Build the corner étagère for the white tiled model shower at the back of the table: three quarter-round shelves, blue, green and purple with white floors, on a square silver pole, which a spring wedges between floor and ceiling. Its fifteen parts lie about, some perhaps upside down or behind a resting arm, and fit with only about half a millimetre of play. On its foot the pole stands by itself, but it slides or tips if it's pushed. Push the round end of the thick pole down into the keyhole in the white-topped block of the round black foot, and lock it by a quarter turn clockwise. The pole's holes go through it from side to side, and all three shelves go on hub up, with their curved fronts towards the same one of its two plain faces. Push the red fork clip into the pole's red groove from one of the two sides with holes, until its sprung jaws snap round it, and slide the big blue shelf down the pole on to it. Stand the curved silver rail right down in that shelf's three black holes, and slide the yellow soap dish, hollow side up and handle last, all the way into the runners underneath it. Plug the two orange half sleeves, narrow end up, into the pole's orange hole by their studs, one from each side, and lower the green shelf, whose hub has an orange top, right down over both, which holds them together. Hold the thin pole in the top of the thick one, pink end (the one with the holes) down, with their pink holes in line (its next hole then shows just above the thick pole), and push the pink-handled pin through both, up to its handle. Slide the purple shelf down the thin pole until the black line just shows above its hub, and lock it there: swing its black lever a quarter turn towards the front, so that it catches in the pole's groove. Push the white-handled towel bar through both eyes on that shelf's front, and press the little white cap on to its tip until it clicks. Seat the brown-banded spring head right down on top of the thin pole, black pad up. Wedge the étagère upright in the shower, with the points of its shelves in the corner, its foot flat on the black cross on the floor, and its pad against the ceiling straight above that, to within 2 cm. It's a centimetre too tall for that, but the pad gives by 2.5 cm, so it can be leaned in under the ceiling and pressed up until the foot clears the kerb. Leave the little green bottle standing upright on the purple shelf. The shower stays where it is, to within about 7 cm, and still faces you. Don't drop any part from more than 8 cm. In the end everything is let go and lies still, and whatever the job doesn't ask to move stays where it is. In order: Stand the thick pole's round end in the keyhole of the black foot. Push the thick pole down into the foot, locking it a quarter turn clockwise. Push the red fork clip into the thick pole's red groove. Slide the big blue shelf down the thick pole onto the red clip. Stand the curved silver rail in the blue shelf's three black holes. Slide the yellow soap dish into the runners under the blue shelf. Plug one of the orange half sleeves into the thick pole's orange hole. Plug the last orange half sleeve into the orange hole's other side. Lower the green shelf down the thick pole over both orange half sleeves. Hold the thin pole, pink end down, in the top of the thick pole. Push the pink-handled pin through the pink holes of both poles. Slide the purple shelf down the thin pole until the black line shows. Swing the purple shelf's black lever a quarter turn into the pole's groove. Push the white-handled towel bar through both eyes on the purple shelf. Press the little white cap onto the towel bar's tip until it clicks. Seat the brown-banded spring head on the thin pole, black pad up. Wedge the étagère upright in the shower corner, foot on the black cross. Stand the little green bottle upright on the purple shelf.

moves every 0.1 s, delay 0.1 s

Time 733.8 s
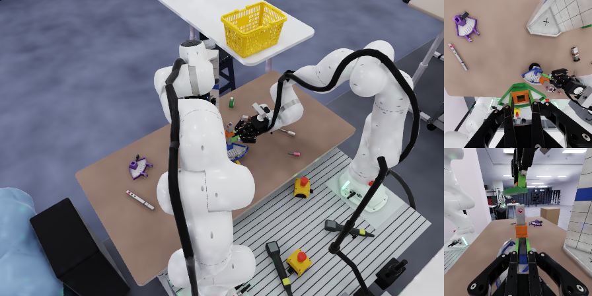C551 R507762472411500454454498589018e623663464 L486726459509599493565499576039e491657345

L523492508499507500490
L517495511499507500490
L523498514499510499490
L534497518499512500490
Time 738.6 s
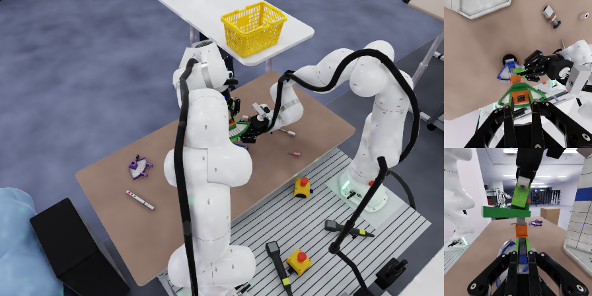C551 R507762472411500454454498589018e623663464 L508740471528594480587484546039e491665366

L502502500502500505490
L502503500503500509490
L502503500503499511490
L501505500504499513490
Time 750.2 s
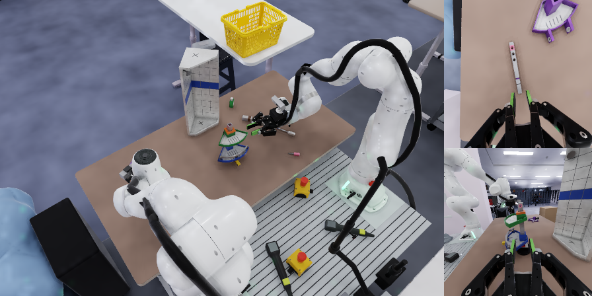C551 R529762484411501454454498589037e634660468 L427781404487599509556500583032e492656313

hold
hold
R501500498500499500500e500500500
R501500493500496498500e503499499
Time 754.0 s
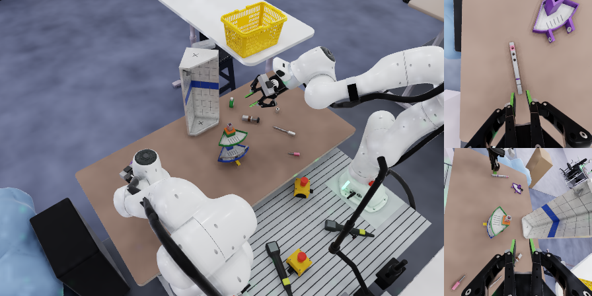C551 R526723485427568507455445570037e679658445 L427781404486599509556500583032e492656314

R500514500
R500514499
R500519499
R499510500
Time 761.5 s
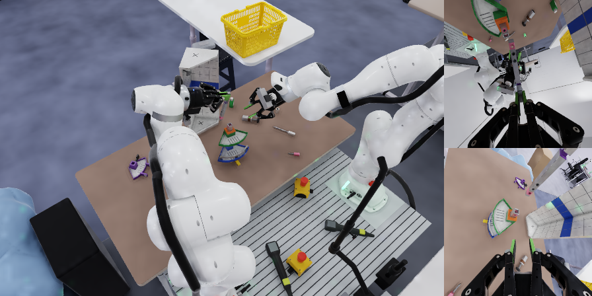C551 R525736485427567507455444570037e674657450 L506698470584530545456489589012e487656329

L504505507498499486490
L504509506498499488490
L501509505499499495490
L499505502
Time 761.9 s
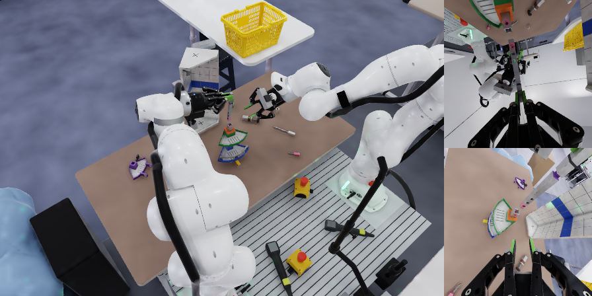C551 R525736485427567507455444570037e674657450 L508700472587521545455497589012e486656332

L498507501500499498490
L499509501
L499509502
L498508502500500498490
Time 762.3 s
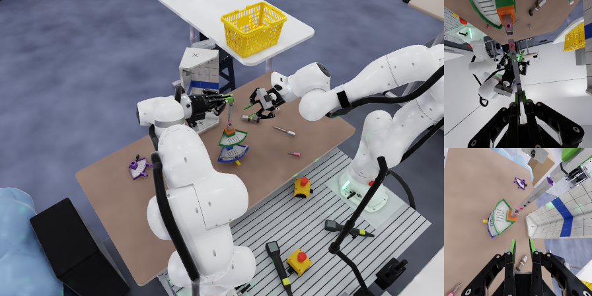C551 R525736485427567507455444570037e674657450 L508703472587520545455497589012e486656333

L498505502
L498504502
L498501502
L498500501
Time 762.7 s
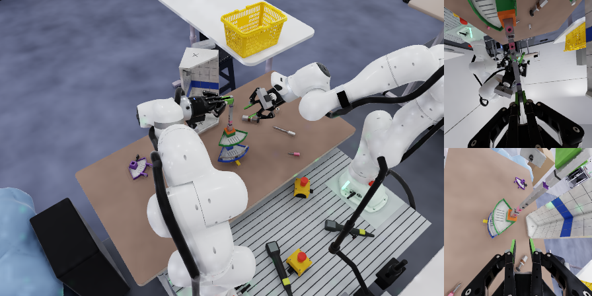C551 R525736485427567507455444570037e674657450 L508704472588518545455498589012e486656334

L499501501
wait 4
L500503500501498500490
L500505499501497501490
L501505498
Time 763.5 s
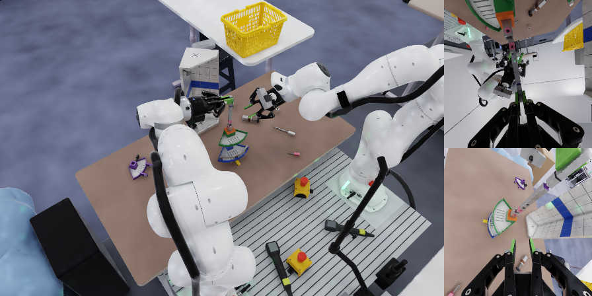C551 R525736485427567507455444570037e674657450 L507705472586518547453497588012e486656334

L501503498
L500505500
L500506500
L500503501
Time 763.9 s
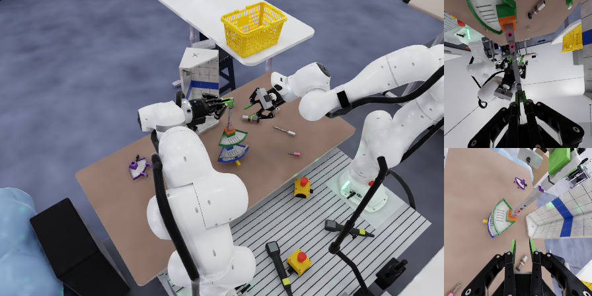C551 R525736485427567507455444570037e674657450 L508707472586519547452497588012e486656333

hold
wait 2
L500503500
L500506500
L500509500
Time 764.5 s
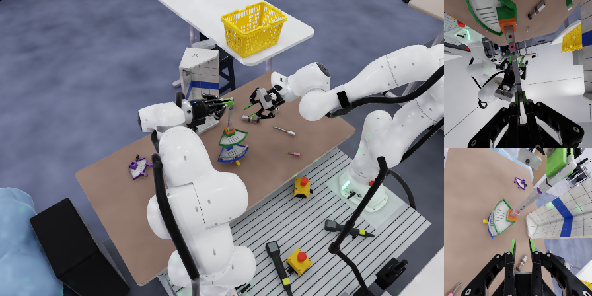C551 R525736485427567507455444570037e674657450 L508708472586519547452497588012e486656334

L499508501
L499504500
L500503500
L500504500501500499490
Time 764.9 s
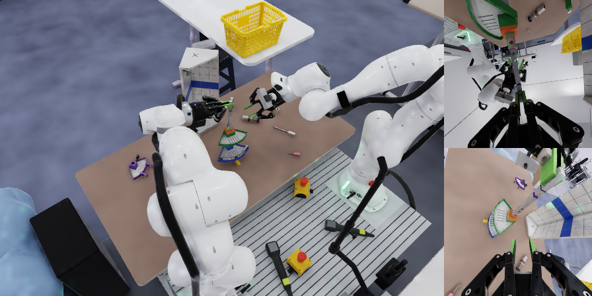C551 R525736485427567507455444570037e674657450 L508710472586519547452497588012e486656335

L500506500
L500506499
L499502499
hold
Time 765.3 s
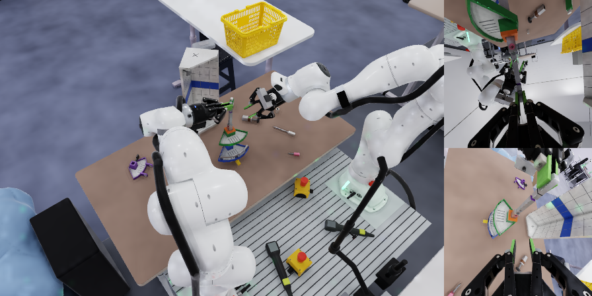C551 R525736485427567507455444570037e674657450 L508712472586518548452497588012e486656336

hold
hold
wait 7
R504498499495504495496
R509496498490509490500
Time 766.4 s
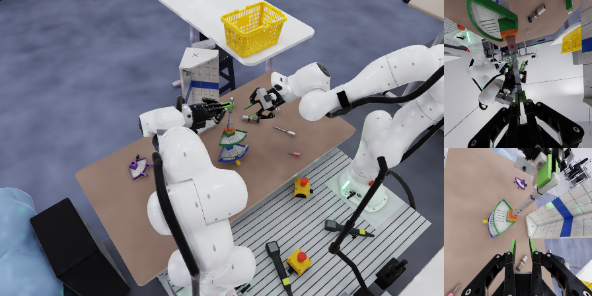C551 R526736485428569506456448573036e675657448 L507712472586517548452497588012e486656336

R518491497490511488500
R524491495491511488500
R532496493492511488500
R534497494492511488500
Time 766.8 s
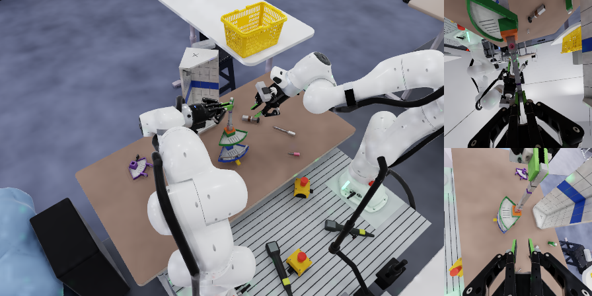C551 R536733482442581505461468586033e680659439 L507712472586517548452497588012e486656336

R521499497496507493500
R521503497497506494500
R527509496495509492500
R530507496496508492500
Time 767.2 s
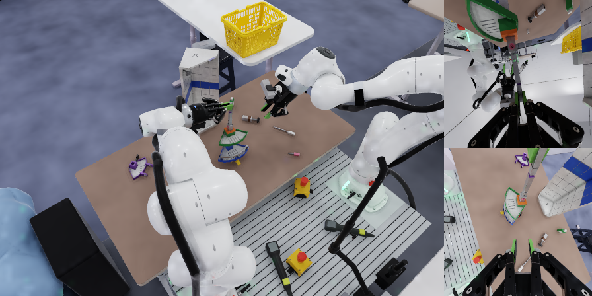C551 R547735480453588503469480593033e685663432 L507712472586517548452497588012e486656336

R527507495497508494500
R527516495496509492500
R530518496496509492500
R528517496497509493500
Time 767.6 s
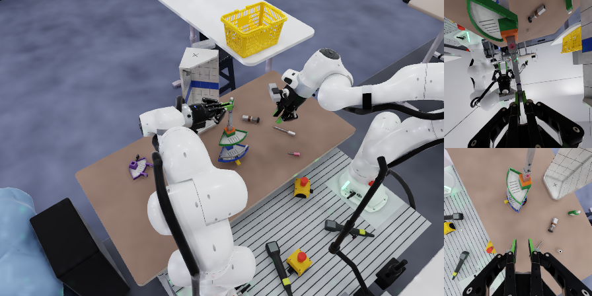C551 R558740478462593503478489597033e691667427 L507712472586517548452497588012e486656336

R528521495498508493500
R527525495498508492500
R516514499499506495500
R515514499499506496500
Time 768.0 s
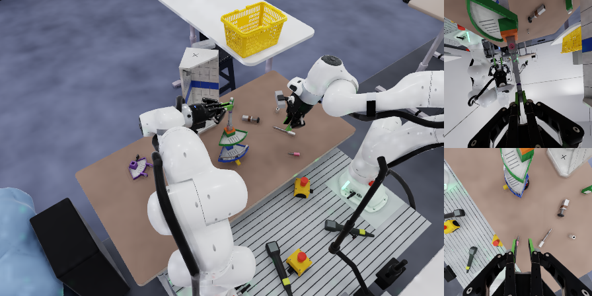C551 R569748475471596502487494599033e694670423 L507712472586517548452497588012e486656336

R519521498498507494500
R525530496498508492500
R513517499500505496500
R511517499500505496500
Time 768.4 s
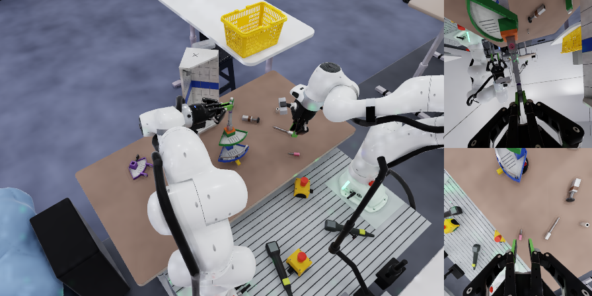C551 R577757474480598502497498600033e694671421 L507712472586517548452497588012e486656336

R515524498498508494500
R520533497498509492500
R509519499500506496500
R505516500500506496500
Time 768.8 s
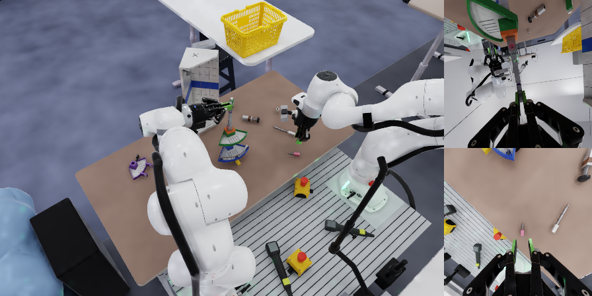C551 R582767473488599501506500600033e692670420 L507712472586517548452497588012e486656336

R507520499499507495500
R508525500499506494500
R505518501500506496500e483494496
R503511500500505497500e487496495
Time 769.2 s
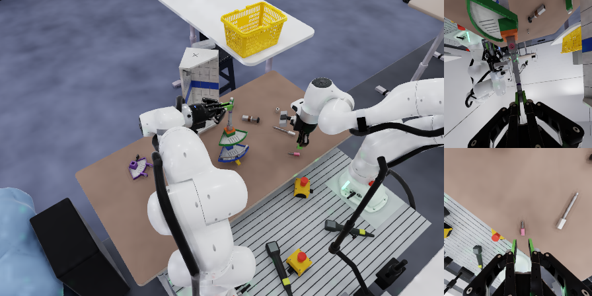C551 R585775472495600500515501599033e688668420 L507712472586517548452497588012e486656336

R502510501501503497500
R501510501500502498500
R500510501500502498500
R500508502
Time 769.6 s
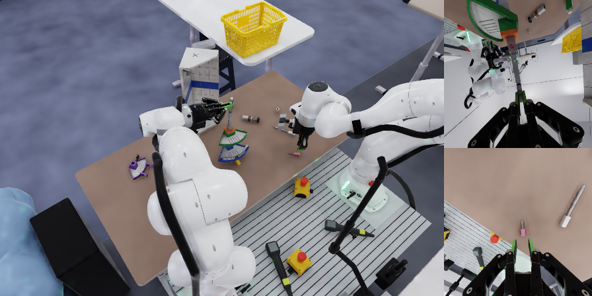C551 R586779472498600500518501598033e684666420 L507712472586517548452497588012e486656336

R500507501501502499500
R500508501501502499500
R500508501500502498500
R499505501
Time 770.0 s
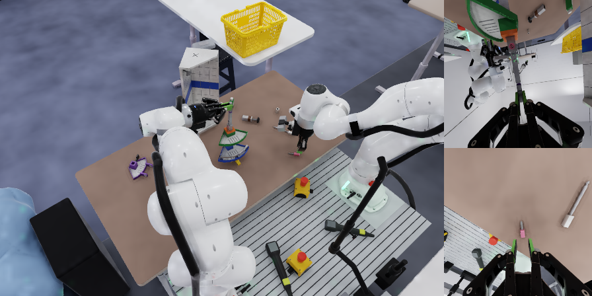C551 R587782471500600500520500598033e682665421 L507712472586517548452497588012e486656336

R498501502
hold
hold
hold
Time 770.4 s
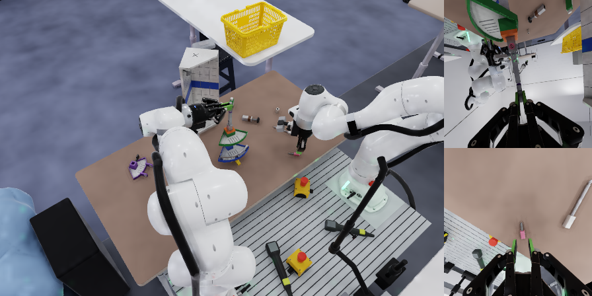C551 R586782472500600500521500598033e680664422 L507712472586517548452497588012e486656336

R501506501501499500500
R501511501
R500515501500499500500
R499512500
R499509500500499500500
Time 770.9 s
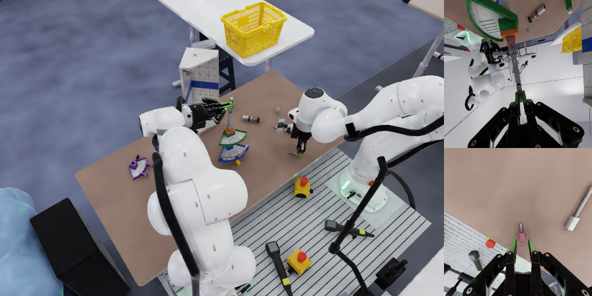C551 R586786472500600500519500598033e678663423 L507712472586517548452497588012e486656336

R500505500
R500505500
R499506500500499500500
R499509500
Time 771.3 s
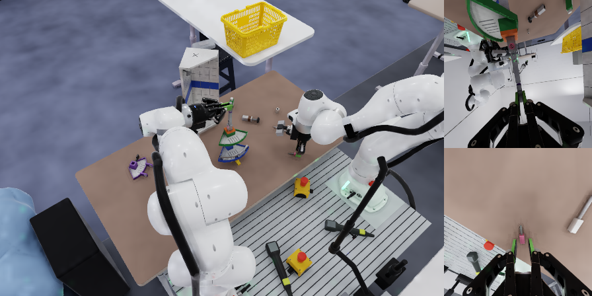C551 R586788472500600501518499598033e676662425 L507712472586517548452497588012e486656336

R500509500
R500505500500500501466
R500501500500499501467
R500500499500499500470
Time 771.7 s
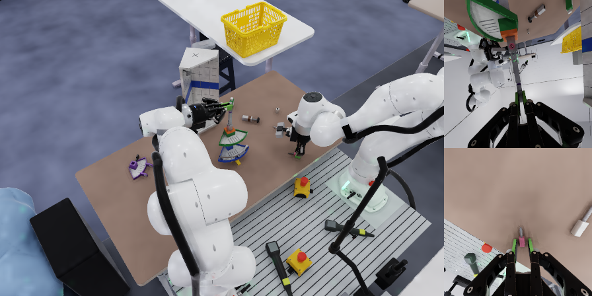C551 R586790472500600501517499599020e674661426 L507712472586517548452497588012e486656336

R500500499499500500479
R500500499499500500487
R500500499500500500487e498501496
R500500499500500500487e498501496
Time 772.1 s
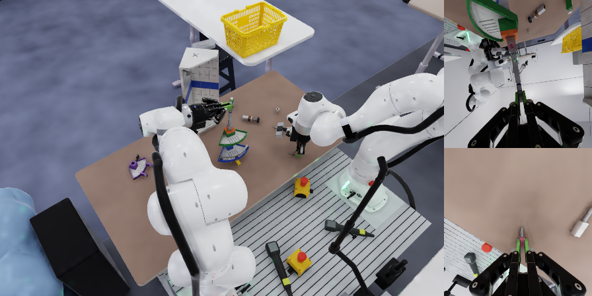C551 R586790472500600500517500599012e674661426 L507712472586517548452497588012e486656336

hold
hold
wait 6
R500487500
R500473500
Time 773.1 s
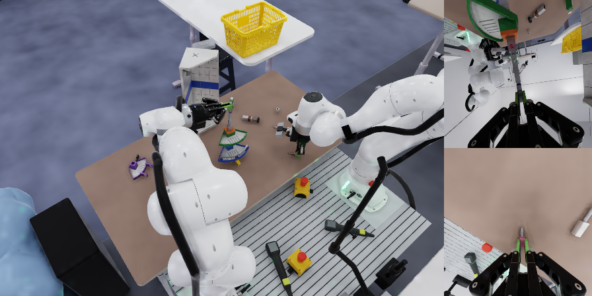C551 R586787472499600500517500599012e679664422 L507712472586517548452497588012e486656336

R495460502507495503490
R492458503513491506490
R486458503515491507490
R483455505514492505490
